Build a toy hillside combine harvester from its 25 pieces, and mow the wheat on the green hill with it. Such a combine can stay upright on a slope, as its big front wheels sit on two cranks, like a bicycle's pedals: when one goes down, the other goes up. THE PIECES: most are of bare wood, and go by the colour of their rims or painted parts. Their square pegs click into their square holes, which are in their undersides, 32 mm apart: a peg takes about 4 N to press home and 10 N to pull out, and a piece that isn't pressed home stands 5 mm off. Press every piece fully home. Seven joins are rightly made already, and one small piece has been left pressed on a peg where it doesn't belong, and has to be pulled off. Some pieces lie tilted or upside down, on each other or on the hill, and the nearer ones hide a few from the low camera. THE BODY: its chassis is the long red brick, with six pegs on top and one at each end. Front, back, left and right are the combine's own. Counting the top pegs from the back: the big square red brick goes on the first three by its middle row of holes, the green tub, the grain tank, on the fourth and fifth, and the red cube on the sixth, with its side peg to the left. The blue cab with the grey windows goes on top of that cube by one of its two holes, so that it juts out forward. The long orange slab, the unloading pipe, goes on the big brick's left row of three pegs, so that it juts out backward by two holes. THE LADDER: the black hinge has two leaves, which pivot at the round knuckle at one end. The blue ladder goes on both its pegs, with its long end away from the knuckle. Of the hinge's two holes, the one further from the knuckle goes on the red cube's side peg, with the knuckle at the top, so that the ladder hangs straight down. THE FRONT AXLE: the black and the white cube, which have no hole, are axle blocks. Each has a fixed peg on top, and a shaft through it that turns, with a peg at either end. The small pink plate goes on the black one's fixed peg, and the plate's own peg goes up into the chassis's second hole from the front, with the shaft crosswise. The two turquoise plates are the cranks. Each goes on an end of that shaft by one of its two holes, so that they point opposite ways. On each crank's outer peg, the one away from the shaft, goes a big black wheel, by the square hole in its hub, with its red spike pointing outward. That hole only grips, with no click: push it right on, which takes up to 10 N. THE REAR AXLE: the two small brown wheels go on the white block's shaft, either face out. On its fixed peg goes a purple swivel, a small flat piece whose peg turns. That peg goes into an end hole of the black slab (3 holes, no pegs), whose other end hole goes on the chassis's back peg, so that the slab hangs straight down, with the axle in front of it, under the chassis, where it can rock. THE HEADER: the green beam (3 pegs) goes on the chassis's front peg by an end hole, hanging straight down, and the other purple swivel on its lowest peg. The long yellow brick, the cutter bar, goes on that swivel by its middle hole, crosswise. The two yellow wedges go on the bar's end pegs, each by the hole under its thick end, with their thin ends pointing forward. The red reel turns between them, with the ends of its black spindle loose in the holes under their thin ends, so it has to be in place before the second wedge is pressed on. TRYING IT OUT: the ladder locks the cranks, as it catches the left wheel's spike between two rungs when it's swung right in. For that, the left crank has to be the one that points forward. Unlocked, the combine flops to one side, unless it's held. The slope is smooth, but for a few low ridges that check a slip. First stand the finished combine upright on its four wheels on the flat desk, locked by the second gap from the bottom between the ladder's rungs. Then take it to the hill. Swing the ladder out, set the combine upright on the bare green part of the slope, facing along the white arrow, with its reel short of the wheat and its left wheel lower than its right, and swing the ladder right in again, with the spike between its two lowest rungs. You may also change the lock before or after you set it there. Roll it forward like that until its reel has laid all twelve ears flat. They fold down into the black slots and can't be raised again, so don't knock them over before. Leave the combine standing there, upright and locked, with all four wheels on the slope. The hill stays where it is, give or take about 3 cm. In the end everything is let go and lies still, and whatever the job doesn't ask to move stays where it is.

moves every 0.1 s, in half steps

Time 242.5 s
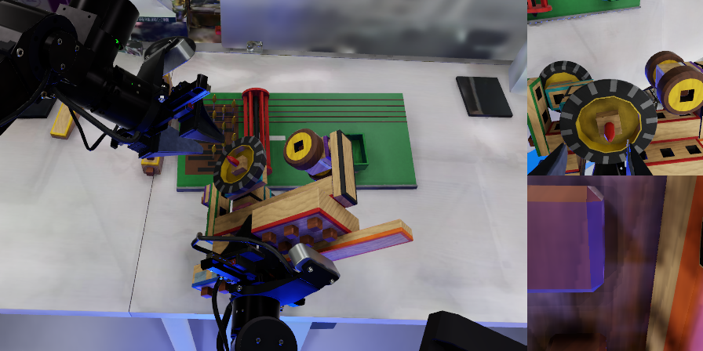C556 R505638330503497600566575500031 L489619347572568509569429483037

L491522543558552476500
L489538543564550476500
L487550541566548473500
L478564534570544475500
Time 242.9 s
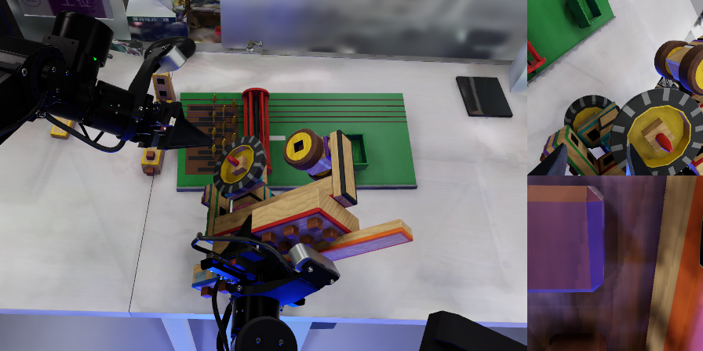C556 R505638330503497600566575500031 L485628354584553509547435440037

L474574526574540475500
L468582508576536475500
L466588494577532477500
L467580480573528479500
